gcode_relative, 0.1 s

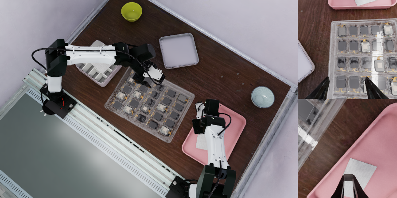R 285 -267 57, 13 6 -99, 71 -70 5, 15. L 316 37 124, 10 -57 -81, -99 -10 -5, 64. Camera -17 -179 1175, 23 16 -96, 58 -81 0

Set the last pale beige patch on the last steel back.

T1 G91 G1 X3.5 Y7.6 Z-0.2 A-0.3 B0.1 C2.5 S10.9
T2 G91 G1 X-5.4 Y14.1 Z1.2 A0.2 B0.4 C-0.3 S63.5
